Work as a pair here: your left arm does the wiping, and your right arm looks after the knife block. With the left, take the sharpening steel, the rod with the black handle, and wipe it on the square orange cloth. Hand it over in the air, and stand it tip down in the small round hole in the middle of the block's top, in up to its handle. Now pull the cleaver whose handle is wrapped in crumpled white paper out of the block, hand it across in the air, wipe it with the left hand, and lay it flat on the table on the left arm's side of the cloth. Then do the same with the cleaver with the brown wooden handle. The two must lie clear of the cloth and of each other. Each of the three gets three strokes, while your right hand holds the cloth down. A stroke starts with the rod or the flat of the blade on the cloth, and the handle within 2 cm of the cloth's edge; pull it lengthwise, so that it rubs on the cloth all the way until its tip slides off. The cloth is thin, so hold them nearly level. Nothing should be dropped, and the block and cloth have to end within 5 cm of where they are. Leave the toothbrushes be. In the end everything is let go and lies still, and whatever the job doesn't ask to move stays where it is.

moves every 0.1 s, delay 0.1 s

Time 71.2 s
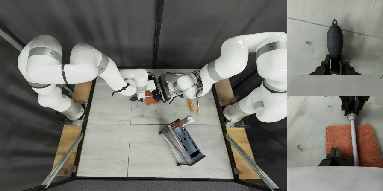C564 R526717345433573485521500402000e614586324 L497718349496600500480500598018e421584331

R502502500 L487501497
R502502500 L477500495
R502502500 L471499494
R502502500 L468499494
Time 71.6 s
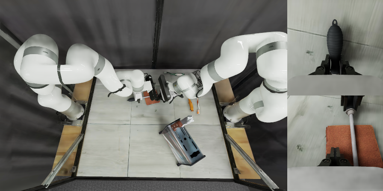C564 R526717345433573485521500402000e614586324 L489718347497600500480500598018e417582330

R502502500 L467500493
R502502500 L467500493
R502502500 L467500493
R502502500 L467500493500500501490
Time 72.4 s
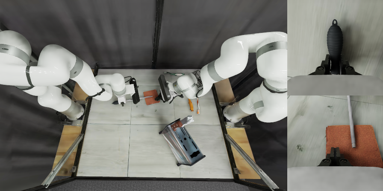C564 R526717345433573485521500402000e614586324 L462718341495600499480500598018e398576325

R502502500 L468500493
R502502500 L469499494
R502502500 L471498494500500501490
R502502500 L478494495
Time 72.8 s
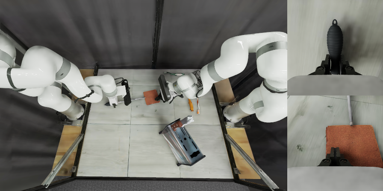C564 R526717345433573485521500402000e614586324 L449718339494600499480500598018e388575322

R502502500 L486491497
R502502500 L495491499
R502502500 L499493500
R502502500 L500496501
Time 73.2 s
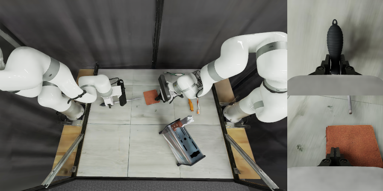C564 R526717345433573485521500402000e614586324 L445715338494600499480500598018e380575320

R502502500 L501498501
R502502500
R502502500
R502502500
R502502500
R502502500
R502502500
R503497500 L501494499
R503492500 L502488498
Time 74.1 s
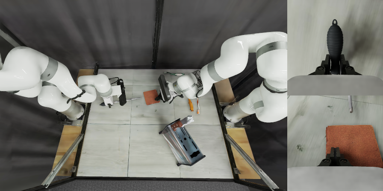C564 R527716345433573485521500402000e615585324 L445714337493600499480500598018e376575319

R502478497498500500500 L508475496
R502465495496500500500 L511465494499499500490
R504452493494500500540 L519454488496496500490
R507444489491499500540 L523449482493493500490
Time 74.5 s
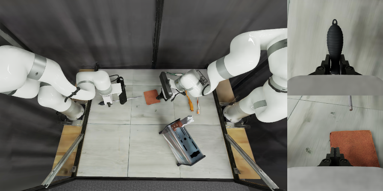C564 R528704343435574481521493402008e626580323 L447701334490599495476503597018e369576317

R509439487489499500540 L529447476489490500490
R511439487488500500522 L531449471486487502490
R511438487488500500509 L532450469484485503490
R512439487489500500500 L532451468483485504490
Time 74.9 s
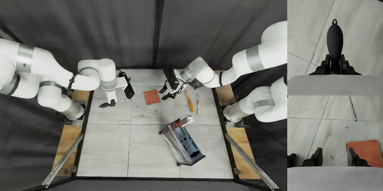C564 R533679336438570466521474406049e647574320 L458679320489595472456521588018e368576318

R513440485494501500500 L532451469483485504490
R515441483498502499500 L532452468483484504490
R517442477503503499500 L531452468483484504490
R520444476507504498500 L530452468483485504490
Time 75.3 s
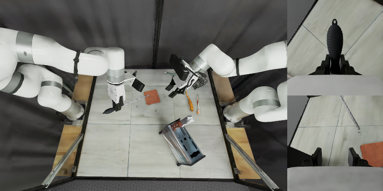C564 R540655329439571466515468406049e669575314 L470658305493583445434538565018e375575320

R521445472509503498500 L529453468483485504490
R521445473511504497500 L529453468483485504490
R521445472511504497500 L529455468483485504490
R520444473511504498500 L530456468483484504490
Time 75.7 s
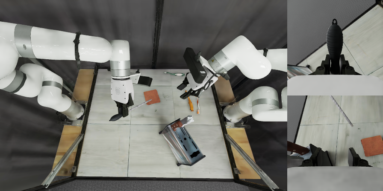C564 R550634317443580480507480402049e687583303 L483637290504564424418546535018e379575321

R520446471509507497500 L535460469483485506490
R519448467508509497500 L539464470483486506490
R519451462507511496500 L544470472483485507490
R519454459506513495500 L547472472483486507490
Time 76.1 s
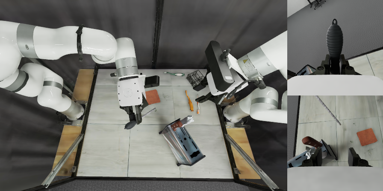C564 R559615304449586496490490401049e693589292 L501620277520543412409542500018e384575321

R518455457505514495500 L549474472482486507490
R518456455504514495500 L550474472482486508490
R513460456504512496500 L549475471483486508490
R508464458503510496500 L549474471482486507490
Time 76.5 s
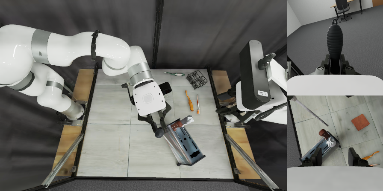C564 R568599286459590512466497406049e688589286 L524608267538521410409527468018e394575321

R501472461502506497500 L546480478484488506490
R493476464501503499500 L545486487486489506490
R490484471 L542494501488490505490
R488488476 L538501509490492504490
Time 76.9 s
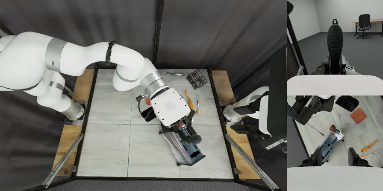C564 R567589272464592516459500409049e678585285 L543601261553504415415509448018e405577321

R492493483 L533506517493494503490
R494495489 L528508520495495502490
R497498495 L520506516496496501490
L512505509498498501490
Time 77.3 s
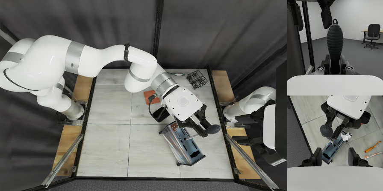C564 R564587267463592516459500409049e673583285 L555603269560499420420501440018e413580322

L505502504
L502500502
hold
hold
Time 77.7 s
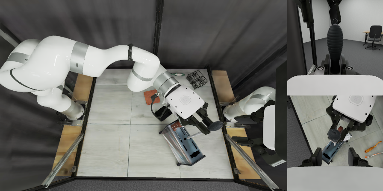C564 R564587267463592516459500409049e672583285 L556604269560499420420500440018e415581322

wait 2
R497502501
R495504502
R490508505
R485511506
R484514508
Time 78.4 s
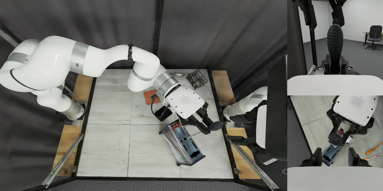C564 R560590269463591516459500409049e671583285 L556604269560499420420500440018e415581322

R483515508
R486513507
R490510505
R495505502500500500460
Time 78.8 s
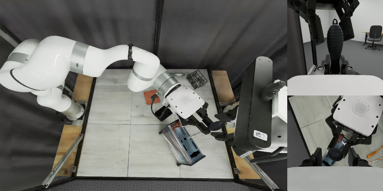C564 R554594271463592516459500409049e670583285 L556604270560499420420500440018e415581322

R498503501499500500460
R500501501500500500463
R500500501500500500475
R500500500500500500475
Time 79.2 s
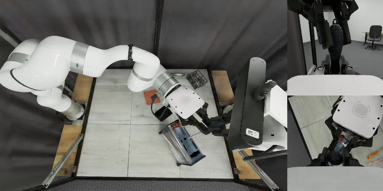C564 R554595272463592516459499409026e669583285 L556604269560499420420500440018e415581322

R500500500500500500475
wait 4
L500500500500500500531
L500500500500500500531
L500500500500500500525
L500501500500500500508
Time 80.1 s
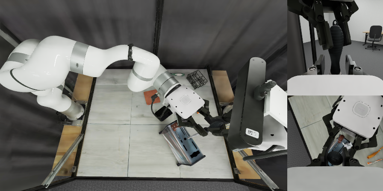C564 R554595272463592516459499409026e669583285 L556603269560499420420500440046e415581322

hold
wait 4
L499500501
L495500507
L491500512
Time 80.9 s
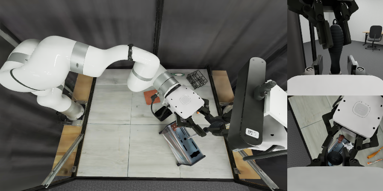C564 R554595272463592516459499409026e669583285 L555604270560499420420500440048e413580322

L484501522
L478502529501499501500
L473505539502497502500
L468507543503496503500
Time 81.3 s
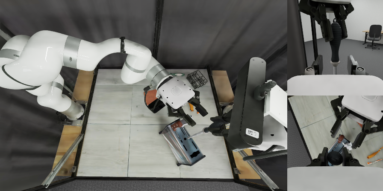C564 R554595272463592516459499409026e670583285 L546605282561500421421500439048e405578323

R500503500 L465510547504495505500
R500505500 L463511548504495506500
R501509501 L462512549504494506500
R501512501 L462512549504493505500
